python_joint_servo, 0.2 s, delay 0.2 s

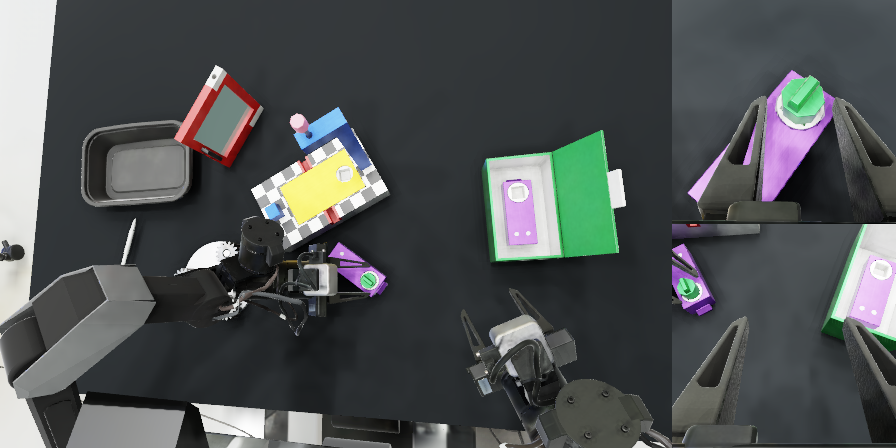R joints 15 46 -21 -14 5 -12, 261 -258 176, 74 35 -58, 43 -90 0, 55. L joints -46 118 -63 -27 -25 43, 289 -80 37, 2 -86 -51, -100 -2 0, 37. Camera 299 -196 730, 11 22 -97, 2 -97 -22
right.servo_j([0.258, 0.798, -0.369, -0.239, 0.096, -0.213])
right.gripper.move(0.055)
left.servo_j([-0.811, 2.060, -1.094, -0.470, -0.445, 0.752])
left.gripper.move(0.037)

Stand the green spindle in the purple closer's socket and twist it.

right.gripper.move(0.056)
left.servo_j([-0.818, 2.053, -1.090, -0.476, -0.454, 0.746])
left.gripper.move(0.038)
